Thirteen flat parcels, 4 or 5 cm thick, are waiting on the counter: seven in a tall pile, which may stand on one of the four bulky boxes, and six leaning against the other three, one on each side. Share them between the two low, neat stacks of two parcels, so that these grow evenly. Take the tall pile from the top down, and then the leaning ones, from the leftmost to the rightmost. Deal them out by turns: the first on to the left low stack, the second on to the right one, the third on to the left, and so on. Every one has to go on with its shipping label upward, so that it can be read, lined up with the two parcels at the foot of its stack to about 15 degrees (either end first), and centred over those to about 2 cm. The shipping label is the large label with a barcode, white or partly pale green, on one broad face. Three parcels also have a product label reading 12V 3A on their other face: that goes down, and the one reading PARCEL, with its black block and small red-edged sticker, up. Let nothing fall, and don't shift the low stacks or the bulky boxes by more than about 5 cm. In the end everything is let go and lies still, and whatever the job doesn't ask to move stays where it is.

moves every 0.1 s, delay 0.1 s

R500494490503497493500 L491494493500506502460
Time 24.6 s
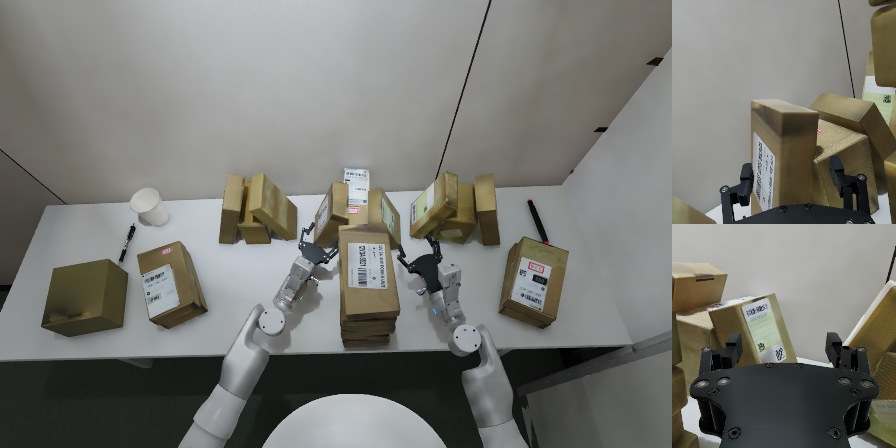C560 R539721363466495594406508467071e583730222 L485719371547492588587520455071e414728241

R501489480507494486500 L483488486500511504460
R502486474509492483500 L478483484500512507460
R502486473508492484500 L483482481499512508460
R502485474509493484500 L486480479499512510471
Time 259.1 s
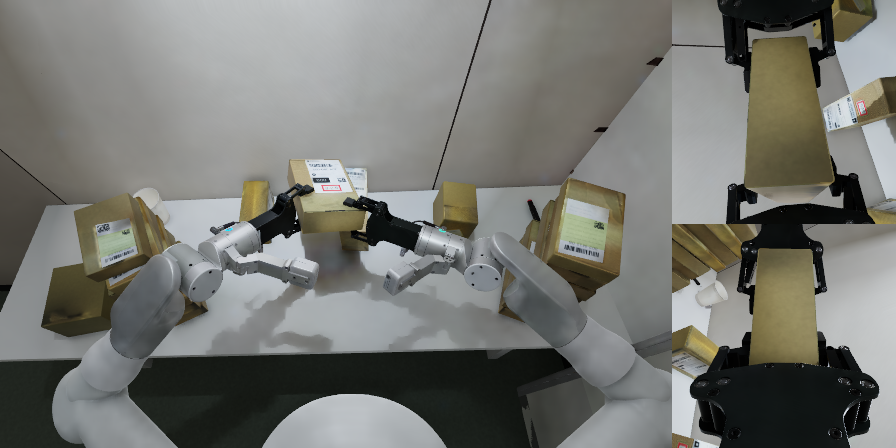C560 R496657345409503541486592463048e614671265 L481657353561538569486592462048e386678269

L500501500500500500460
L500501500500500500460
L500501500500500500460
hold
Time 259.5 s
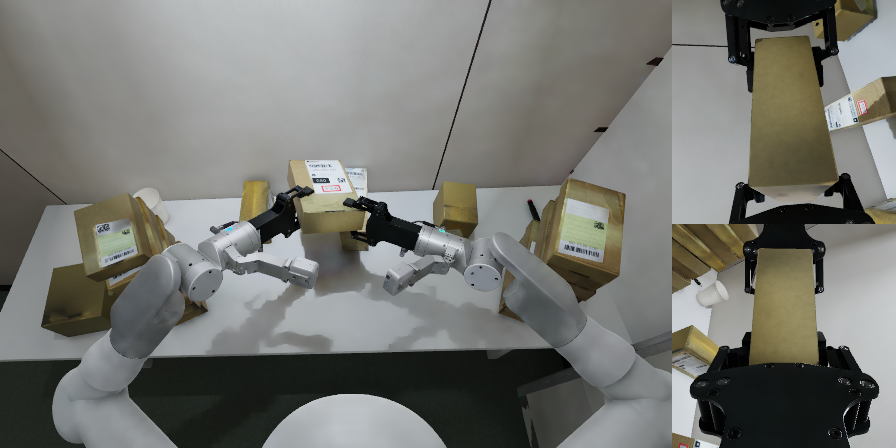C560 R496657345409503542486592463048e614671265 L481657353561538570486592462048e386678269

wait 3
R500499500500500500524
R500499500500500500524
R500500500500500500521
R500503499499500499506 L501497500
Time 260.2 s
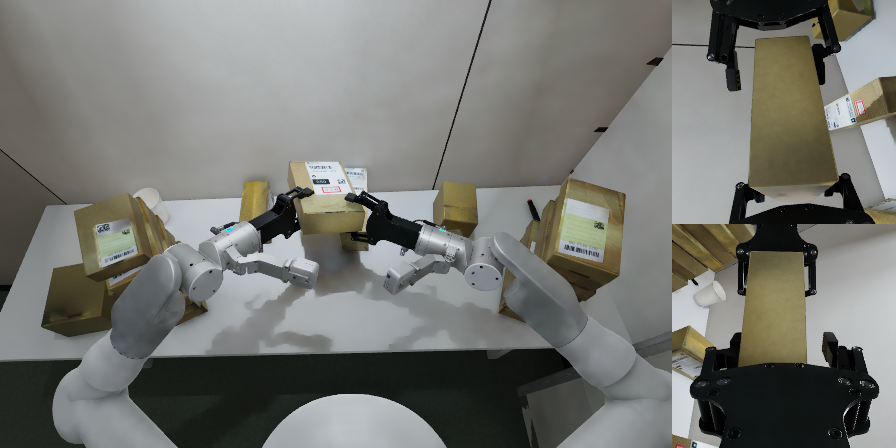C560 R496656345409502542486592463070e614671265 L481658353561538569486591462048e386678269

R500503500 L501497500
R499502499 L500498499
R499502500 L500498500
R507501497
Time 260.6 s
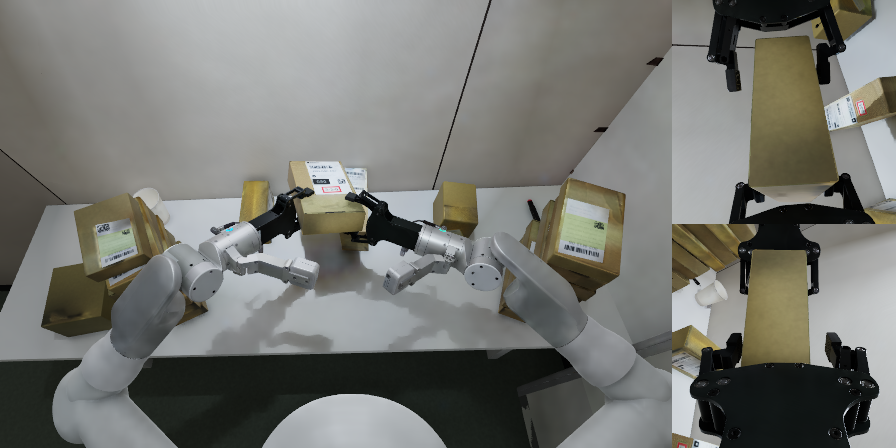C560 R496656345409503542486592462070e614671264 L481658353561538569486591462048e386678269

R515500493
R525499489
R531499486
R524500491
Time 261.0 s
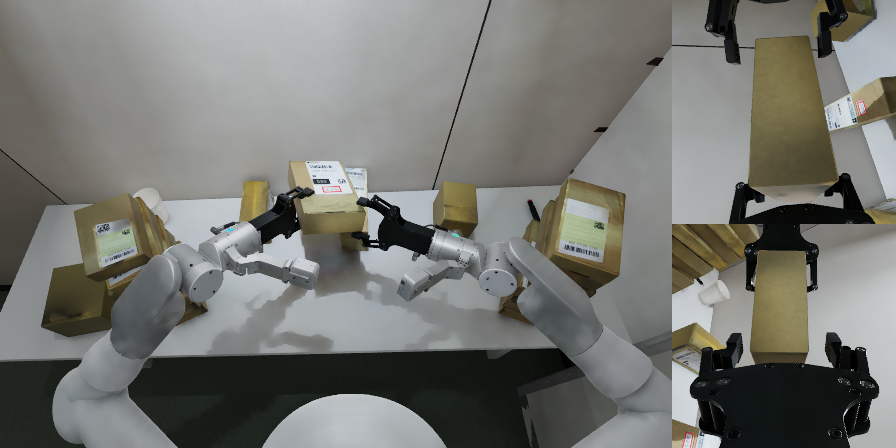C560 R505656341409503541486592462070e618670257 L481658353561538569486592462048e386677268

R524500491 L490498499500499500490
R529499486 L479496497500497501490
R525499490 L480497498500497501490
R510500496 L477497496500497501490
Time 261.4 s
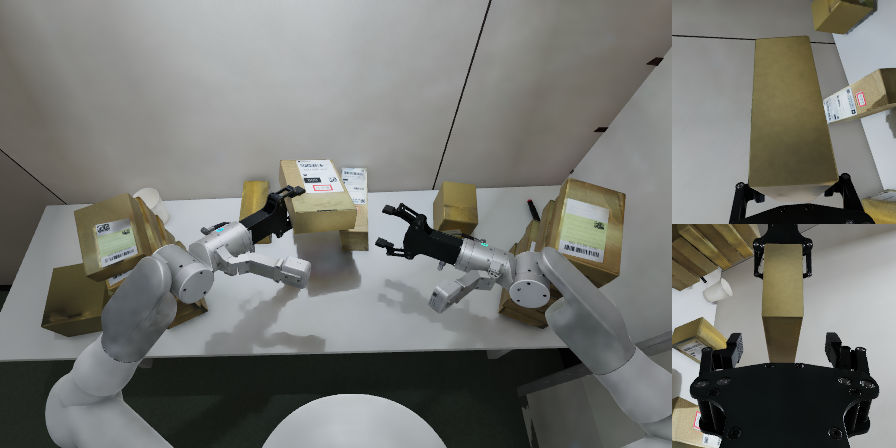C560 R515656337409503542486592463070e623668249 L475656353559538571487592462048e383676265

R502501499 L470497494499496502490
L463495494500495502490
L477497496500497501490
L476497496500496502490
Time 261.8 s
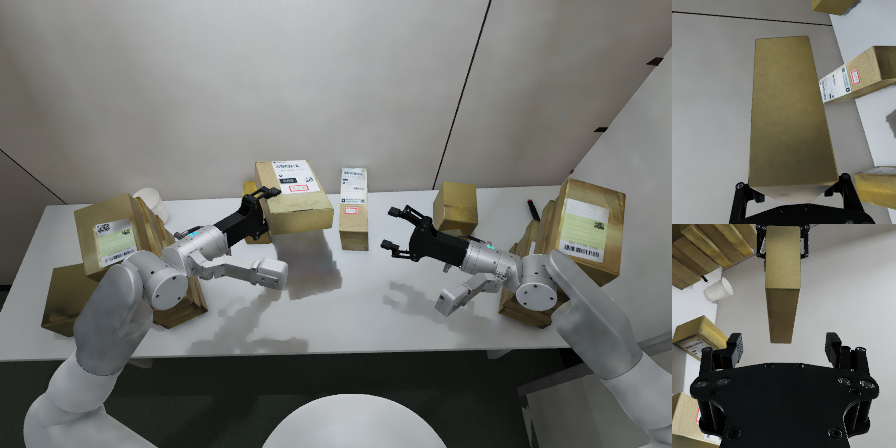C560 R515656336409503542486592462070e623668247 L463654351554539574487591461048e379674258

L471497493499496503490
L464494493500495503490
L476497496500497502490
L476498495499497502490
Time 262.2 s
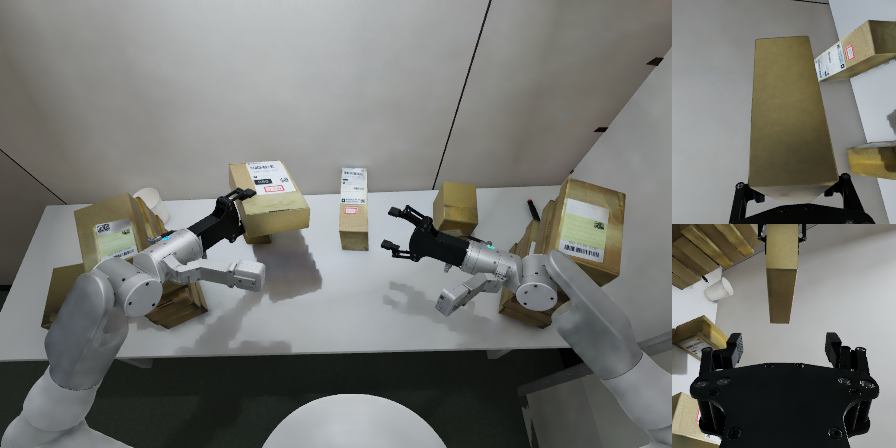C560 R515656336409504542486592462070e623668247 L452652349548541577487591460048e375671250

L470497493499496503490
L462494493499495504490e490485471
L475497495499497502490e494488480
L474497495500496502490
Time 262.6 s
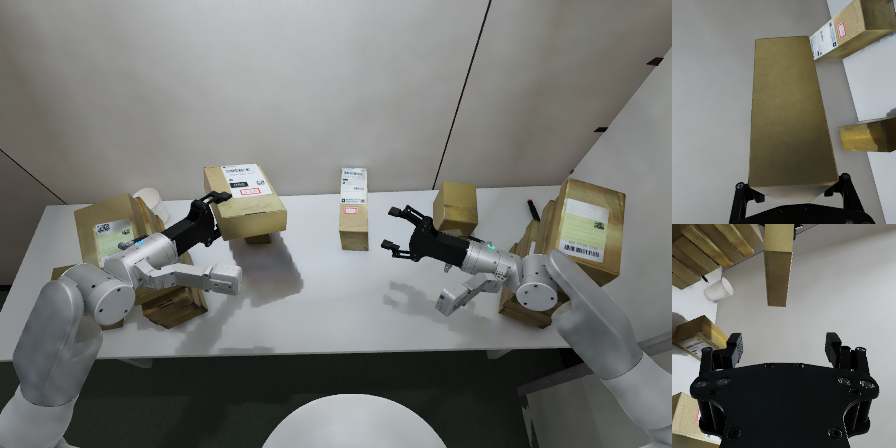C560 R515656337409504542486592462070e623668247 L440650347543544579485590458048e372667242

L470497492500497503490
L463495490499496504490
L475497494499497503490
L476498494500497503490
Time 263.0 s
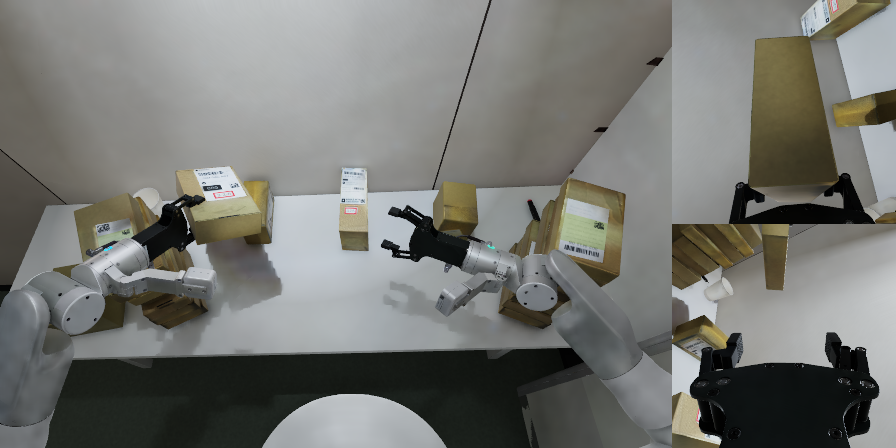C560 R515656337409504542486592462070e623668247 L429649344538546580484589457048e370663232

L470498491501498503490
L462496490501497503490
L474500494499497502490
L475502495500498501490
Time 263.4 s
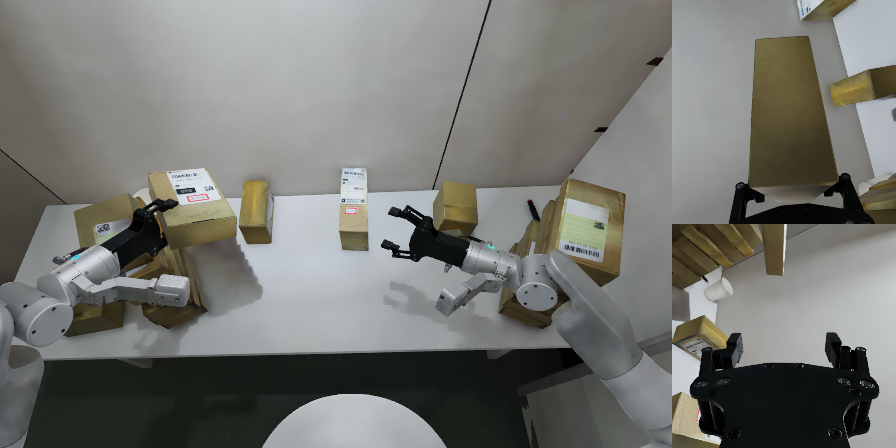C560 R515656337409504542486592462070e623668247 L418647341534546582482589458048e370658222

L469501493502499501490
L459500492503498501490
L474502494
L474501496502499499490
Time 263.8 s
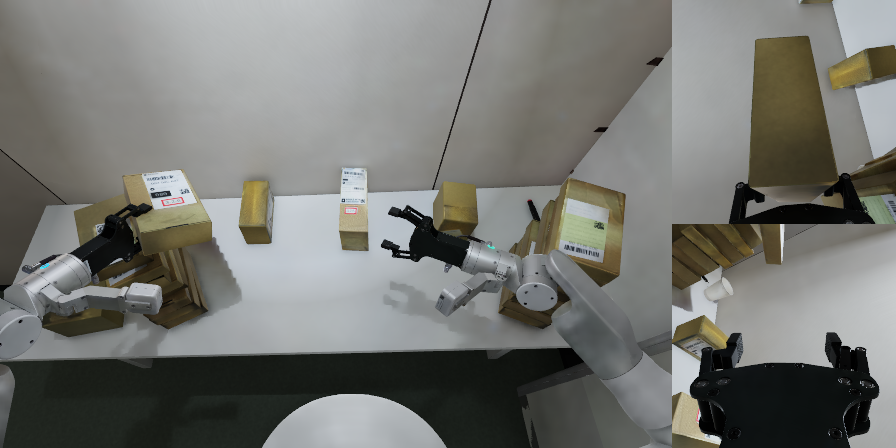C560 R515656337409504542486592462070e623668247 L406647338533543584481590461048e372653212

L469500496505501498490
L460500495506500497490
L473502496503499498490
L474502498504500497490
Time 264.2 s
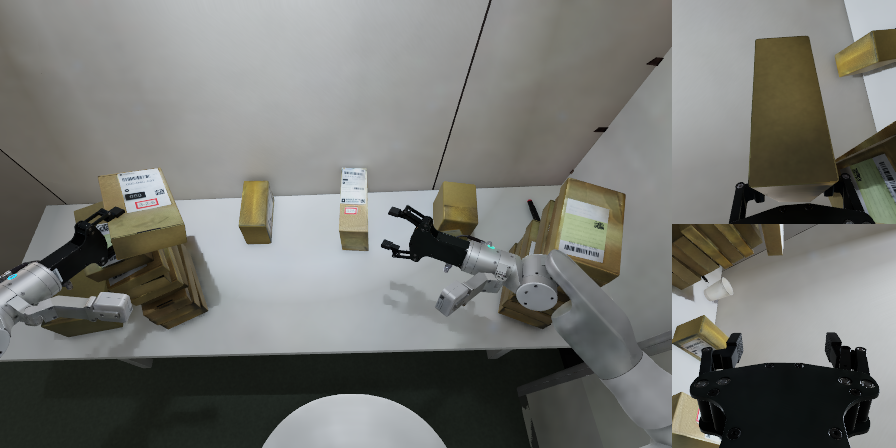C560 R515656337409504542486592462070e623668247 L395646337535537586484593467048e373652206

L469501499507503496490
L462502499507502495490
L473502500505501496490
L479502500504501497490e498508504
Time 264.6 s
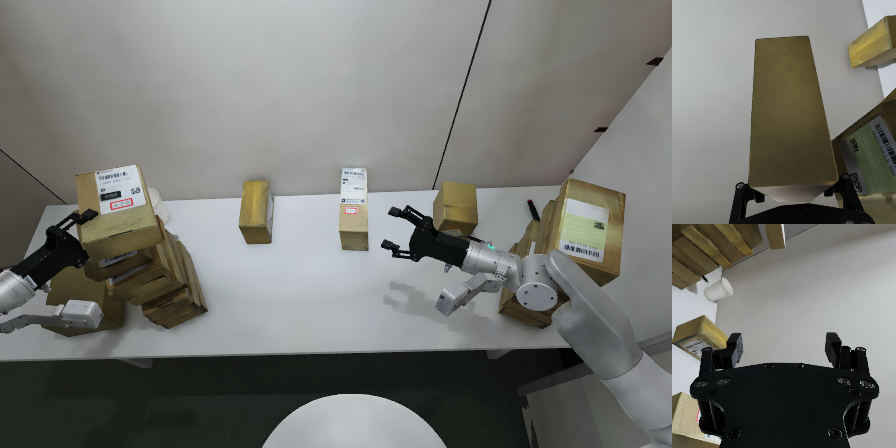C560 R515656337409504542486592462070e623668247 L383646337540526588488597477048e373652205

L483502501505503497490e497509506
L484501501505503497490
L486502501503502498490
L489502501502501498490
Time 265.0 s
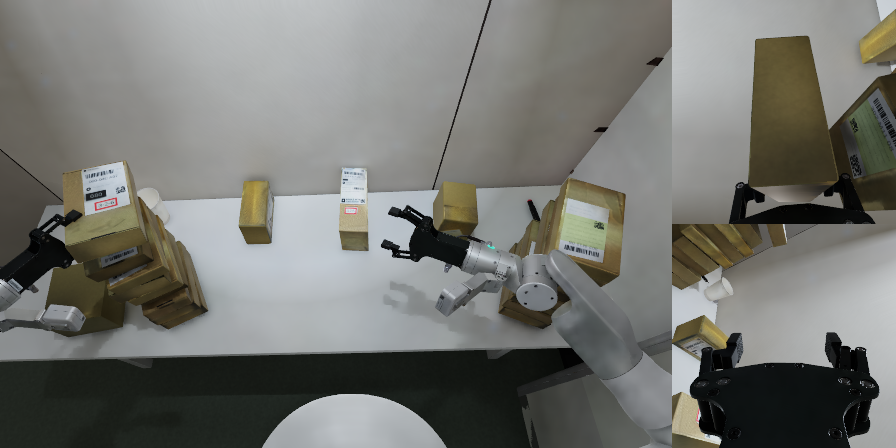C560 R515656337409504542486592462070e623668247 L377647337544519588490598483048e372654207

L491501501502501498490
L492501500502501498490
L492501500502501498490
L493502500502502499490
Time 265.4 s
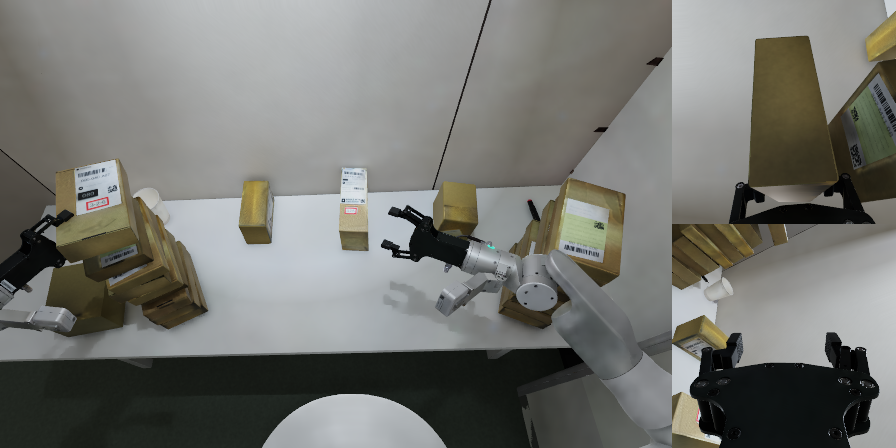C560 R515656337409504542486592462070e623668247 L374647337546515588493599486048e372655208

L494502501
L496501501
hold
hold
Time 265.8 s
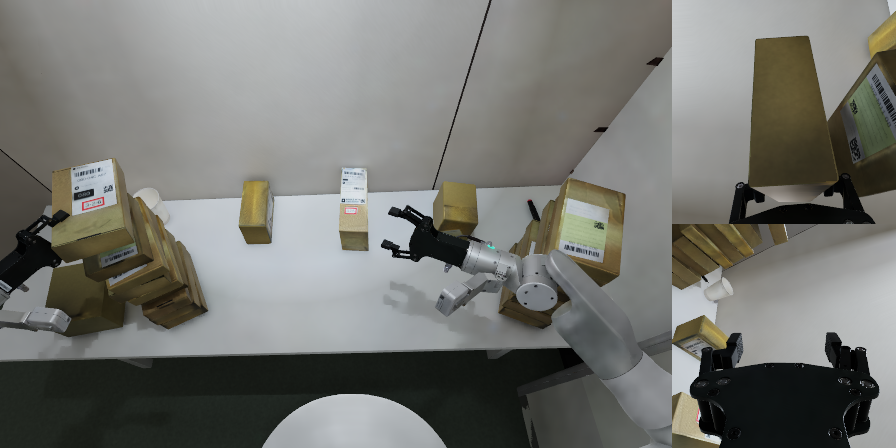C560 R515656337409504542486592462070e623668247 L372647338547514587493599487048e372656209

hold
L500515498501500499490
L499530498
L500530498499499500490
L502515499
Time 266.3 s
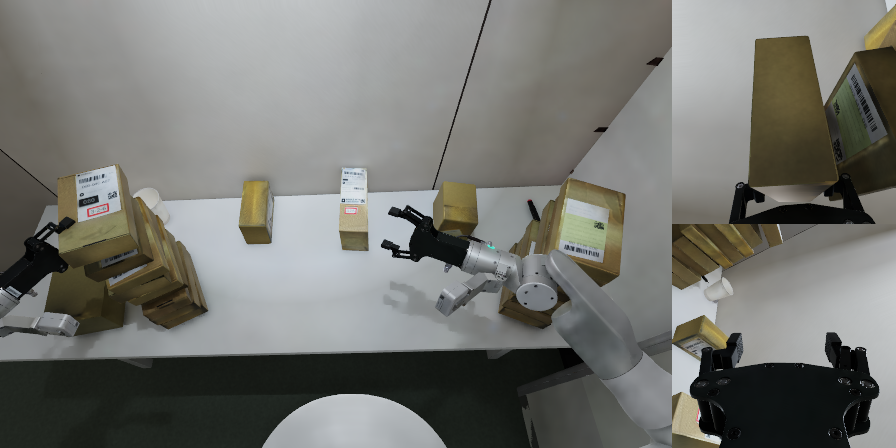C560 R515656337409504542486592462070e623668247 L372655337546513588493599488048e372655208

L501507499
L501504500495500502514
L501502500491500504512
L501501501487500507522
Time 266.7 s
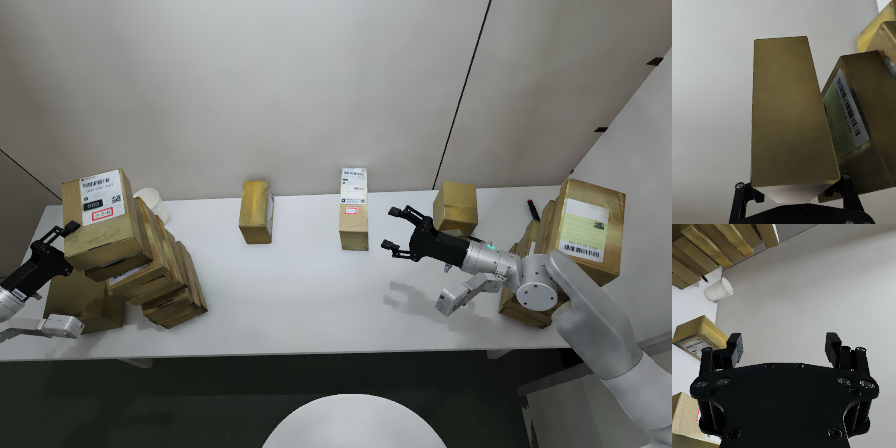C560 R515656337409504542486592462070e623668247 L372656337546519587491598483056e372655208

L500499501484500508515
L496500494490500505509
L493500487
L488503480
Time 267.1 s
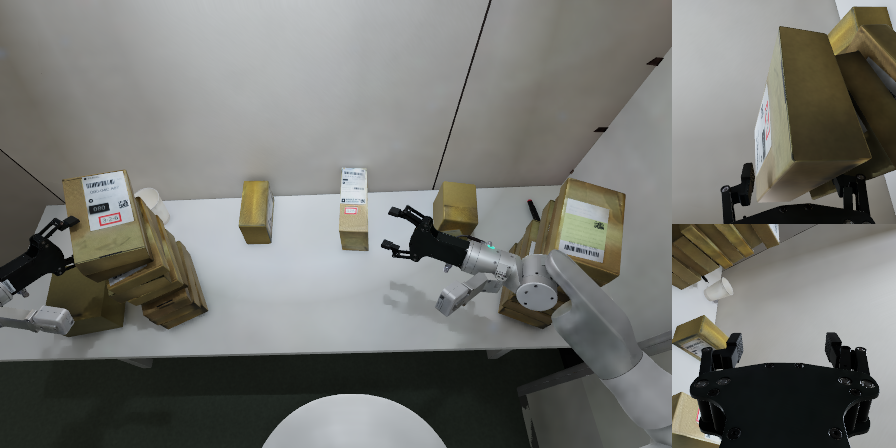C560 R515656337409504542486592462070e623668247 L371655335544534583484594470070e372655210

L487504477
L487495477502500499500
L487486478505499497500
L489488483503499498500
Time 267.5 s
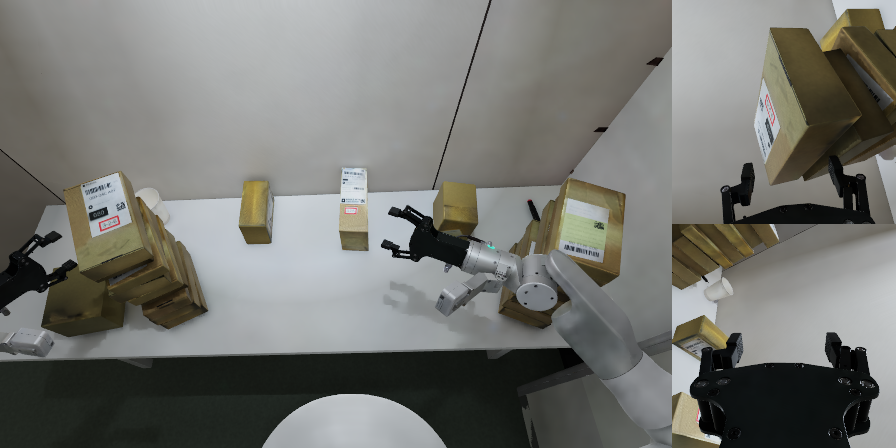C560 R515656337409504542486592462070e623668247 L367652326545530584486596474070e373653205

L492496488e500508496
L495499492e499510499
L497497494
L496500493
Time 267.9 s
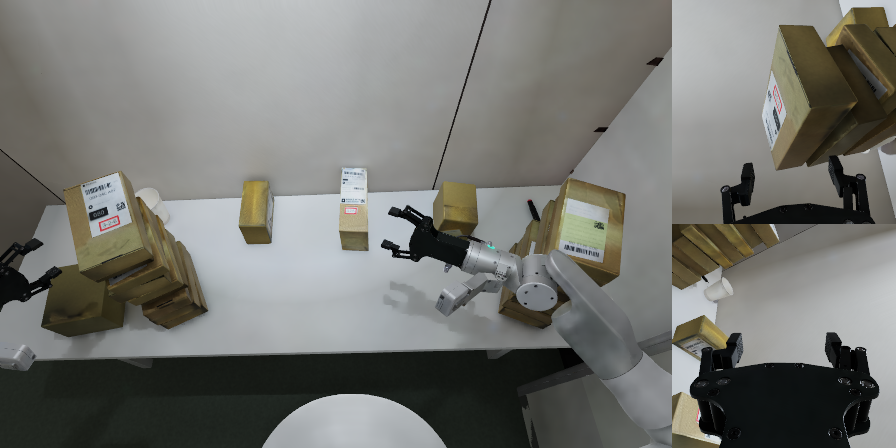C560 R515656337409504542486592462070e623668247 L365650322545529585486596475070e374655202

L496501493
L496501493
L497501495e499509500
L497502497e499509501
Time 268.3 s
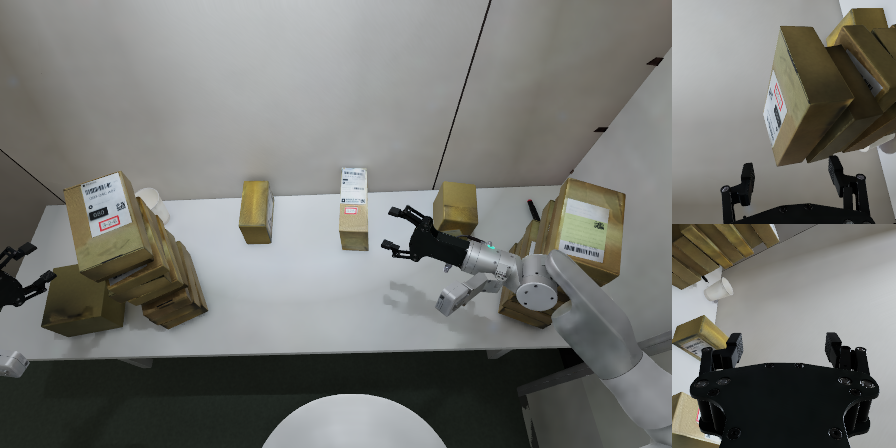C560 R515656337409504542486592462070e623668247 L363650320544530584486595474070e374655201

hold
hold
L500502500
L500502500
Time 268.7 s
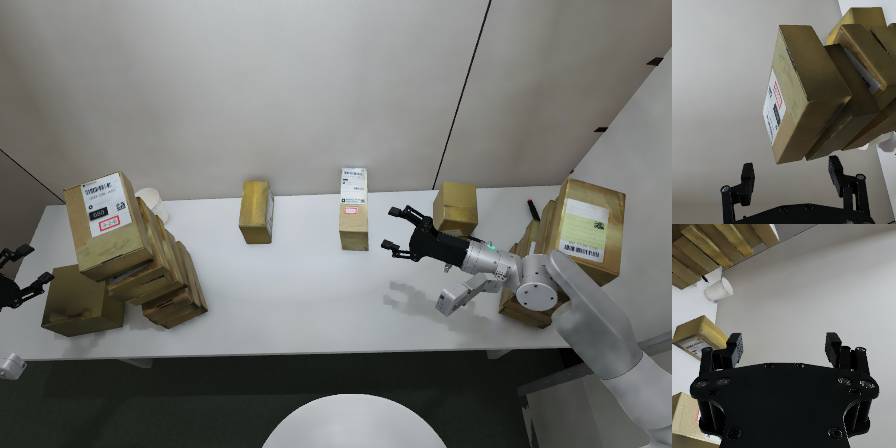C560 R515656337409504542486592462070e623668247 L363649320545529585486596475070e374657202

hold
hold
hold
hold
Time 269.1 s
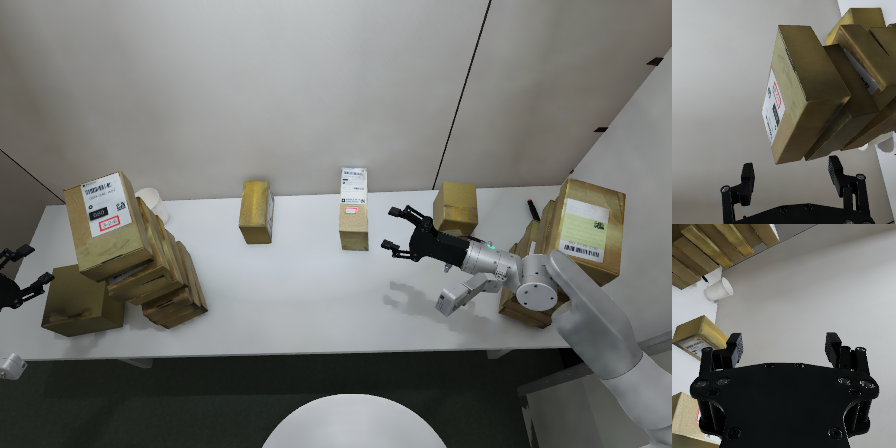C560 R515656337409504542486592462070e623668247 L363650320544529585486596474070e374657202

hold
hold
hold
hold
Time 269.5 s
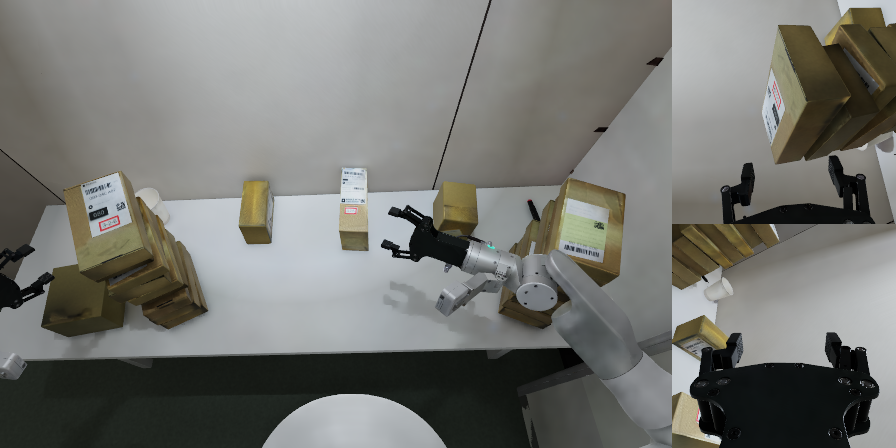C560 R515656337409504542486592462070e623668247 L363650320544529585486596474070e374657202

hold
hold
hold
hold
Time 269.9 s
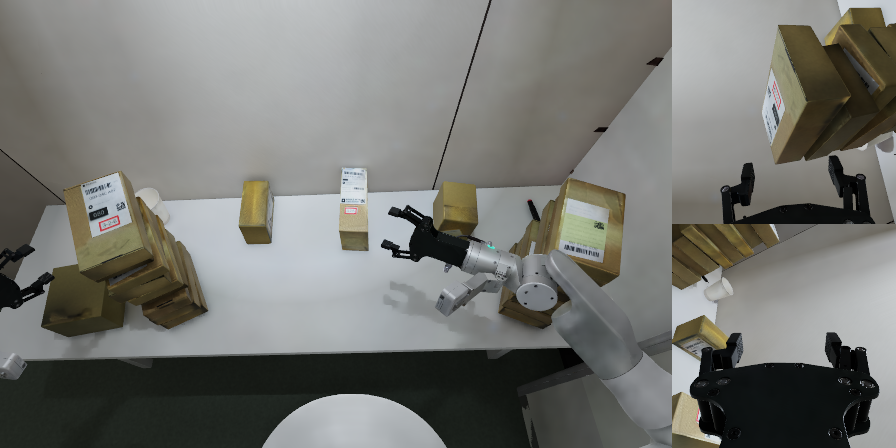C560 R515656337409504542486592462070e623668247 L363650320544529585486596474070e374657202

done
